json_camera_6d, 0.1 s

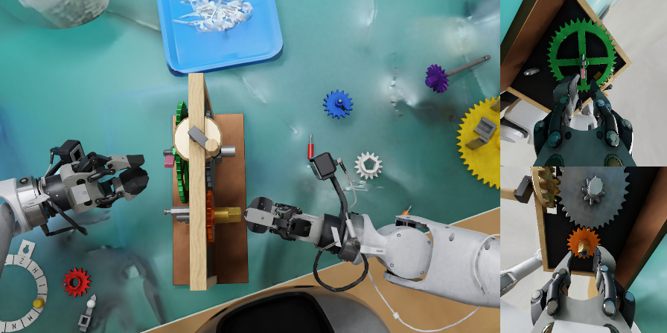R 1 75 819, -97 -24 3, 3 0 100, 36. L -175 2 809, 91 -30 27, -9 -81 -58, 17. Camera 946, 0 -18 -98
{"right": {"position": [0.001, 0.075, 0.819], "rotation": [0.238, -0.971, -0.009, 0.029, -0.002, 1.000], "gripper": 0.036}, "left": {"position": [-0.175, 0.002, 0.809], "rotation": [-0.396, -0.505, 0.767, -0.090, -0.810, -0.580], "gripper": 0.017}}

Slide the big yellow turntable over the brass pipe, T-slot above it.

{"right": {"position": [0.030, 0.070, 0.818], "rotation": [0.245, -0.970, -0.002, 0.089, 0.020, 0.996], "gripper": 0.037}, "left": {"position": [-0.175, 0.002, 0.808], "rotation": [-0.396, -0.505, 0.767, -0.090, -0.810, -0.579], "gripper": 0.017}}
